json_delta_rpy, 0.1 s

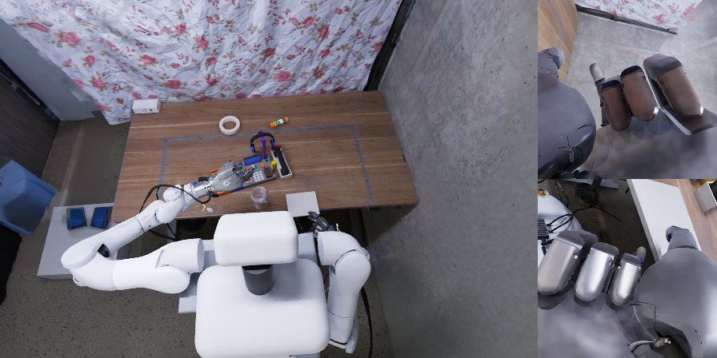R 289 -222 11, 72 67 -15, 14 7 99, 36, tips -47 -133 237, -47 -180 241, -20 -140 138, -1 -142 133, 16 -149 128. L 389 52 306, 86 -34 -38, 4 -69 72, 33, tips -86 140 213, -85 186 218, -43 152 124, -25 150 119, -8 162 112. Camera -192 -21 1305, 47 -1 -88, -6 -100 -1

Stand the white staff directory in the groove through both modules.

{"right": {"position": {"x": 0.0, "y": -0.4, "z": 0.1}, "grip": 0.37}, "left": {"grip": 0.37}}
